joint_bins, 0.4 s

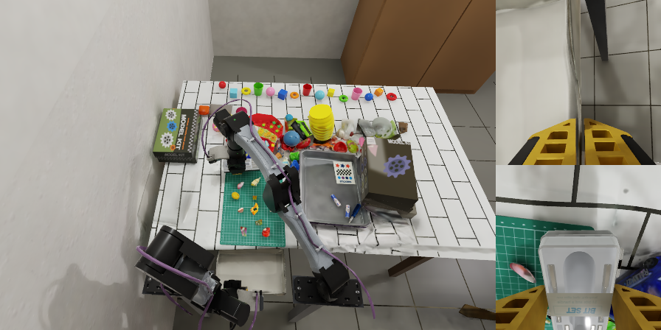R joints 37 160 166 -93 0 -63, 411 84 59, 4 4 -100, 98 18 5, 46. L joints -113 96 6 23 -25 -17, -14 22 -73, 25 -49 -83, -96 -4 -26, 2. Camera -177 14 946, 55 2 -83, 6 -100 1

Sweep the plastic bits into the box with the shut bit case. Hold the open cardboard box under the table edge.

129 128 128 128 128 129 0 143 126 122 139 136 143 3
